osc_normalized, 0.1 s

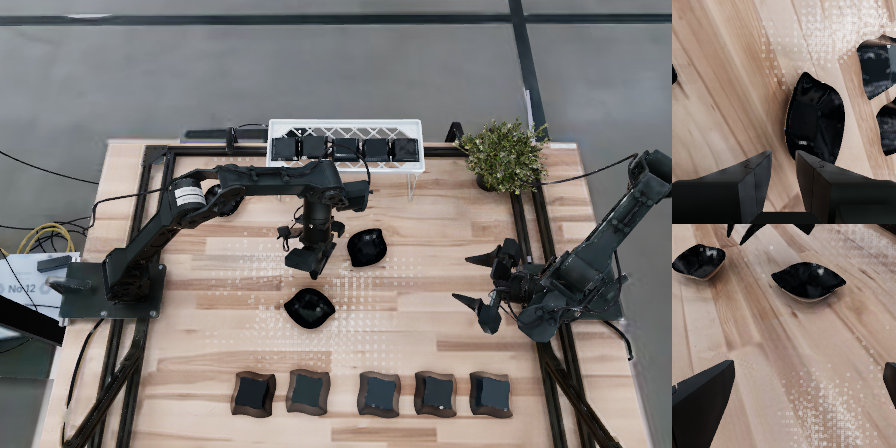R -2 -251 115, 35 79 -51, 91 -41 0, 79. L 29 52 58, -61 4 -79, -72 38 57, 18. Camera -303 10 1049, 41 0 -91, 0 -100 0

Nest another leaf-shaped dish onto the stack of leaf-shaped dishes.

[0.000, 0.000, 0.000, 0.000, 0.000, 0.000, -1.00, -0.052, 0.008, -0.069, 0.007, 0.000, -0.003, 0.54]
